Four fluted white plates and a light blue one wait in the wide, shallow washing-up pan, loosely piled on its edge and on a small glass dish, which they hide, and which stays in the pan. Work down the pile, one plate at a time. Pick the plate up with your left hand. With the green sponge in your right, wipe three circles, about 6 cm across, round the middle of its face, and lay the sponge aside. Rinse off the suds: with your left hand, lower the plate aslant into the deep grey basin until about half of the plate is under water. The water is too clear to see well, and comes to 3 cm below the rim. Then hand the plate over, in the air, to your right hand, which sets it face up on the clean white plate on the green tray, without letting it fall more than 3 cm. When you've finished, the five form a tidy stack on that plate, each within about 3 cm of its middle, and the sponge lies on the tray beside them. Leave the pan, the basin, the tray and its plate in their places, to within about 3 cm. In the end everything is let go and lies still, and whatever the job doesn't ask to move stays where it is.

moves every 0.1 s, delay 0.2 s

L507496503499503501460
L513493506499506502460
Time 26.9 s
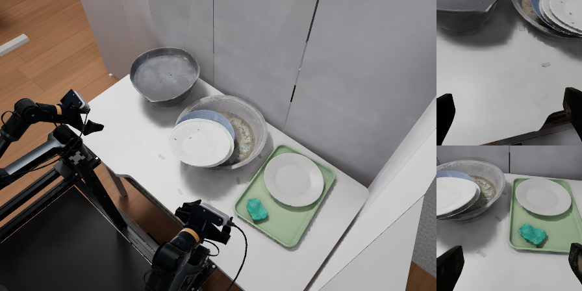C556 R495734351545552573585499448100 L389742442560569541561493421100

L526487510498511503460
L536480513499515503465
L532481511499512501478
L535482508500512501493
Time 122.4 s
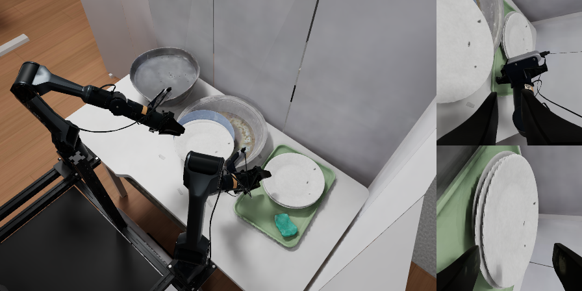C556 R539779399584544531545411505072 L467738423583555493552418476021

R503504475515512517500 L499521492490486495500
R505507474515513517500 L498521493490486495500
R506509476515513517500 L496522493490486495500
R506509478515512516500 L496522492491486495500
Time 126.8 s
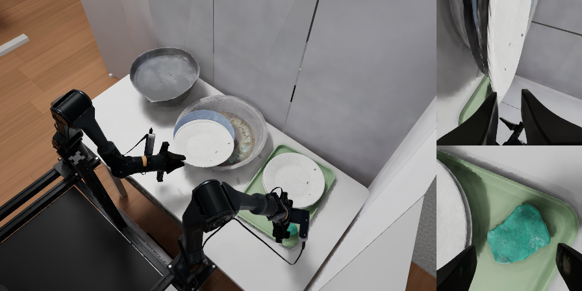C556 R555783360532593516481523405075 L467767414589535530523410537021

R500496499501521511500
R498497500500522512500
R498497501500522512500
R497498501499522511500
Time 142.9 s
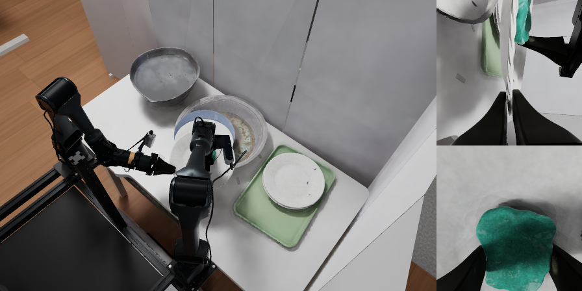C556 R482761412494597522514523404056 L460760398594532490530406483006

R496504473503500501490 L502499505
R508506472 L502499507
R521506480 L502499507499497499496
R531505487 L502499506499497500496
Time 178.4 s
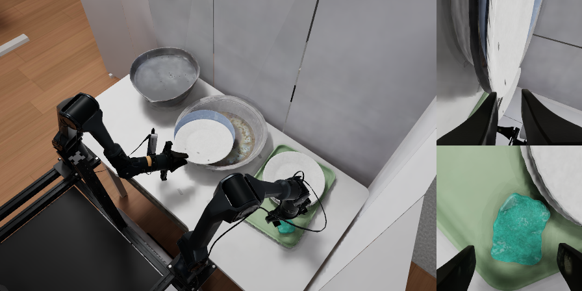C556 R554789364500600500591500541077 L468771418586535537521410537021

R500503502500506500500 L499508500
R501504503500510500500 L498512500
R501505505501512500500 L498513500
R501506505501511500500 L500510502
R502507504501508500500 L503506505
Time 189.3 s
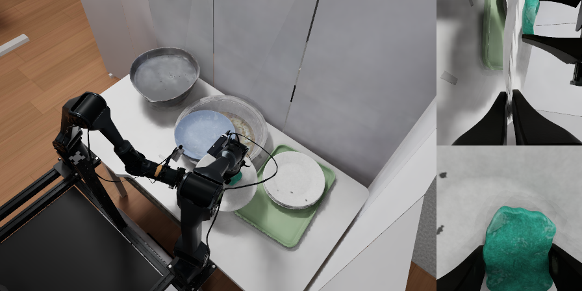C556 R504773401494598519562489577057 L480772389591535480533407487005

R481502470 L503496502
R497505467 L503497504
R508507466 L504497506
R520507474 L504497507
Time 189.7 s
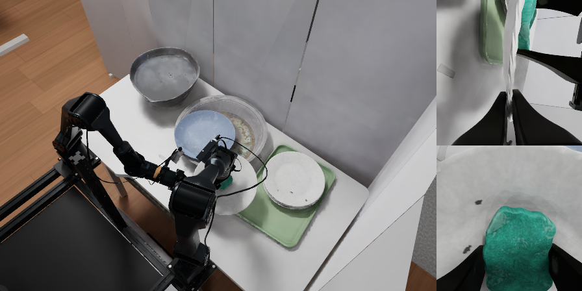C556 R497773396496598522563486577057 L479772387591535477532407485005

R528507481 L503498506
R531503496 L502498505
R530502508 L501499502
R522497523
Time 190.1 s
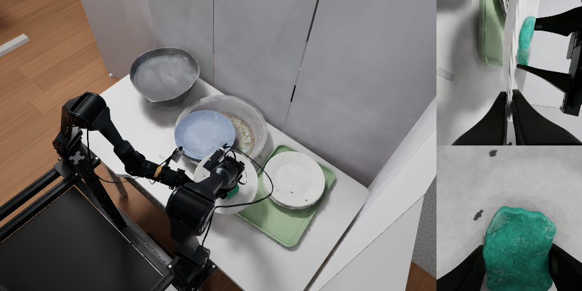C556 R504774389495597523564486576057 L480771388591534478532406484005

R516494532 L499499498
R503491535 L498499495
R493489537 L497499491500503499496
R479489530502500498490 L497499489501504499496
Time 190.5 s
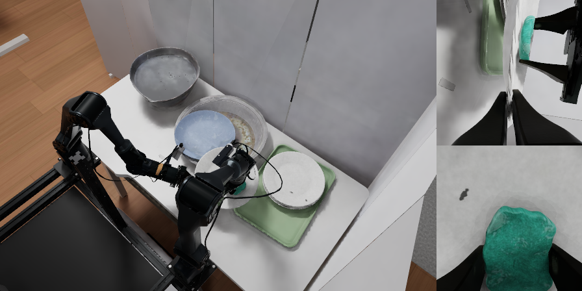C556 R509775394491598519563491577057 L481771392592535482533406487005

R468490522 L497500490501504500496
R463494506 L497500491501503500496
R462496494 L499499495
R471500481 L501499498
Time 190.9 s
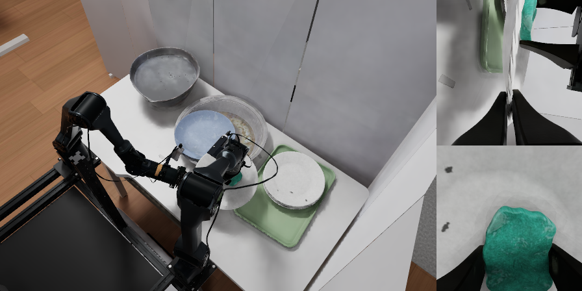C556 R504773401494598518562490577057 L480771390592534481532406487005

R479503472 L502499503
R494507467 L503499507
R504508465 L504499510500497500496
R517509471498499502490 L505499512499496500496
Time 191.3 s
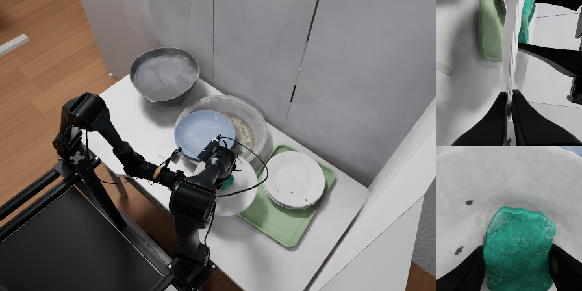C556 R498773396496597522563485576057 L479771386591534476531406484005

R526509478497499501490 L504499512499496500496
R529505494497498501490 L503499509499497499496
R529503506497498501490 L501500504
R521499521
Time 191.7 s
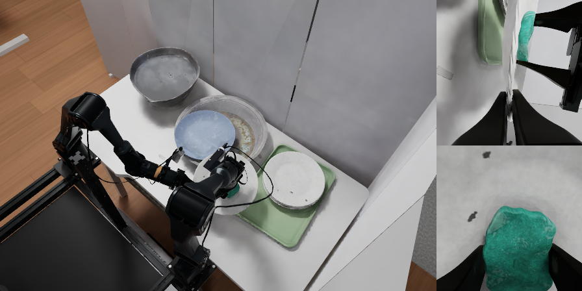C556 R504774389496597523564484576057 L480771388591534478531406484005

R515495530 L499500498
R502492534 L498500495
R492490536 L496501490
R480490529502500498490 L495501487501504500496
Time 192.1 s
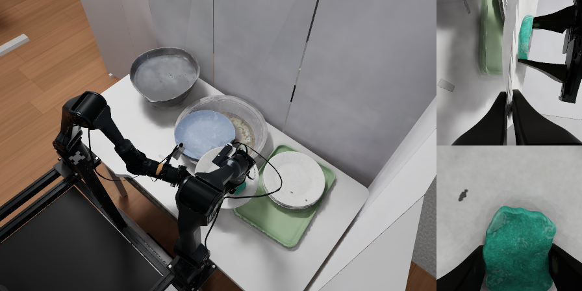C556 R509775394492598519563490577057 L481771392592534482532406487005

R468491522503500499490 L496501487501505500496
R464494507 L497501489501504500496
R463496496503501500490 L500500494501503500496
R471500482 L501499497
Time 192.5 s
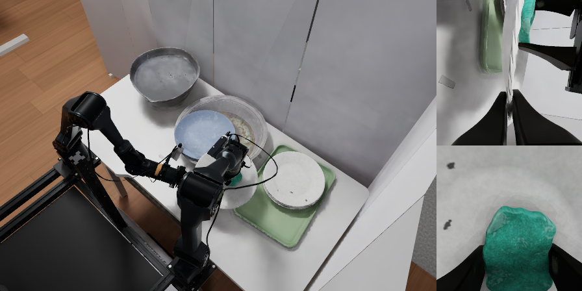C556 R504774400494598518562489578057 L480771390592534481532406488005

R478503472 L502499502
R493506468 L503499506
R504508466 L505500511500496500496
R516509472497499502490 L505500513500495500496
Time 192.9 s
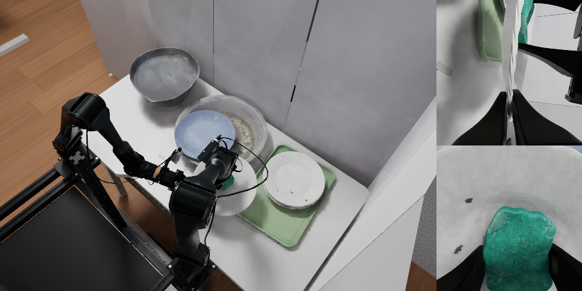C556 R498773396497597523563484576057 L479771386591534476531406484005

R526510477496499502490 L504500513499495500496
R529508491496498502490 L503499512499496500496
R528505504497498502490 L500500506499497500496
R519500518498498502490
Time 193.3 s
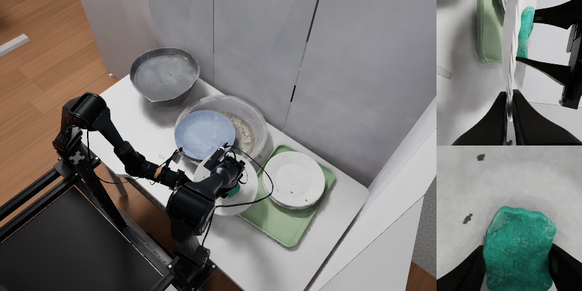C556 R505774390496597524564484576057 L480771387591534477531406483005

R512497523 L498500498
R509495523 L497500496
R507496517 L497500493
R503495516 L496500490500504500496
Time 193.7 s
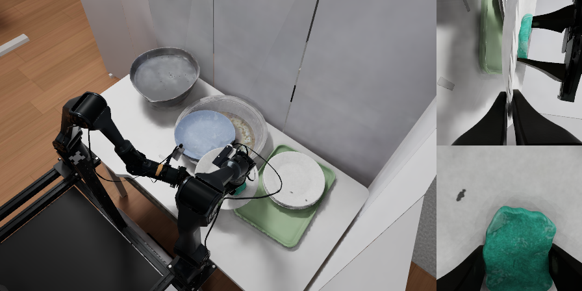C556 R509775393492598520562489577057 L481771391592534482532406486005

R500494517502500497490 L496500489500504501496
R499494518502500497490 L496500489500504500496
R498493517503500497490 L497500490501504500496
R497493517503500498490 L498500491501503500496
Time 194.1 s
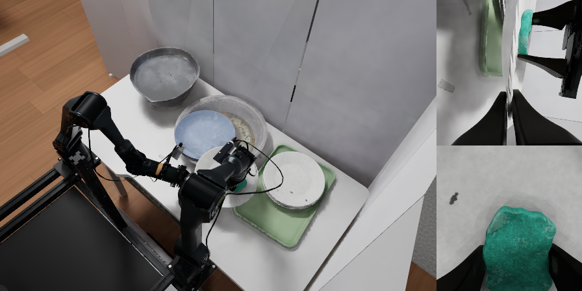C556 R510775396492598518563491577057 L481771392593534483532406488005

R496493517503500498490 L499500494
R495493518503500499490 L500500496
R495494517
R496495514
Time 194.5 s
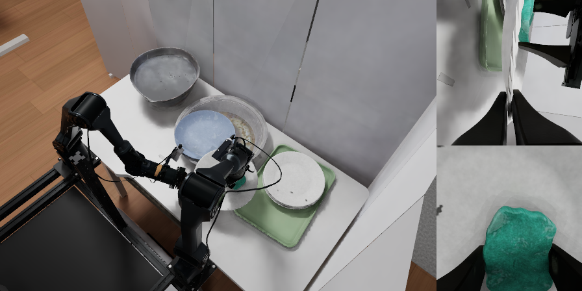C556 R509775398493598518563490577056 L480771390592534481532406487005

R497495512
R497495510
R498495510
R498496510
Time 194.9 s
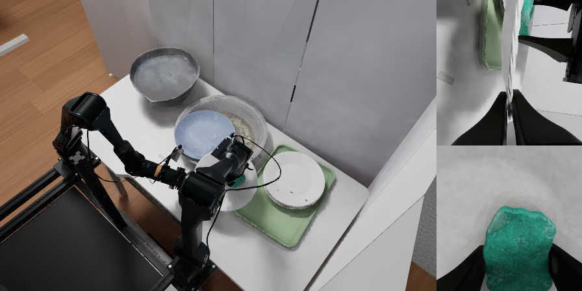C556 R509774399493598518563490577056 L480771389592534480532406487005

R498496509
R498496507
R499498505
R499499503
R499499502 L500501502
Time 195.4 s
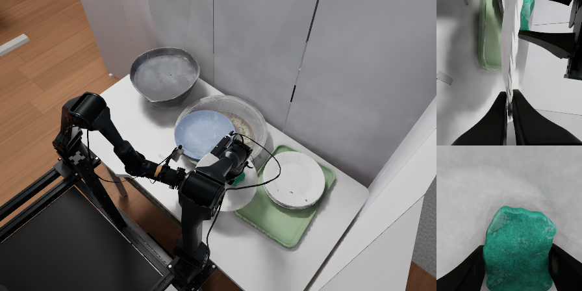C556 R508773401494598520563489577056 L480771389592534480531406486005

hold
hold
hold
hold
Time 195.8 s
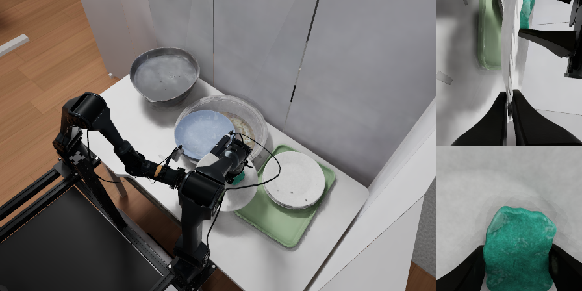C556 R508773402494598520563488577056 L480771389592533480531406486005

R495491495
R490482491
R489473485
R490470478 L500503503
R504477470496503500490 L499507505499498503496
R518484466494506500490 L497513509499497505496
R531492464493509500490 L495513516498495507496
